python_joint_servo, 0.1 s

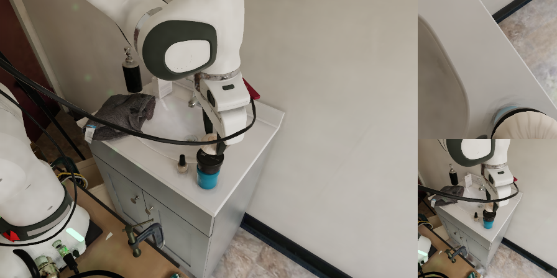R joints -22 -23 -13 -155 -8 138 53, 333 -234 156, 7 -4 -100, -58 -81 -1, 64. Camera -31 -419 548, 63 35 -69, 54 -84 7
arm.servo_j([-0.391, -0.399, -0.235, -2.703, -0.145, 2.413, 0.921])
arm.gripper.move(0.064)

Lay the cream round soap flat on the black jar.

arm.servo_j([-0.400, -0.394, -0.242, -2.725, -0.156, 2.429, 0.915])
arm.gripper.move(0.023)
